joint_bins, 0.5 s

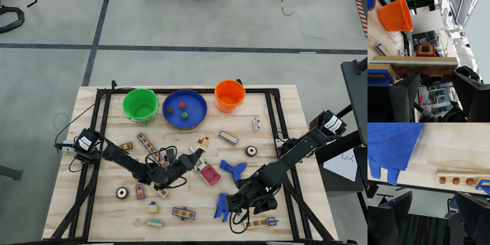R joints 39 90 55 -33 -20 127, -256 -225 96, -48 8 -87, 5 -99 -12, 64. L joints -21 116 59 60 -59 -76, -44 -41 203, 59 -80 2, -17 -10 98, 45. Camera -297 9 1021, 43 1 -90, -1 -100 -2

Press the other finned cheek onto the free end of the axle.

153 147 139 111 140 144 207 128 128 128 128 128 128 92
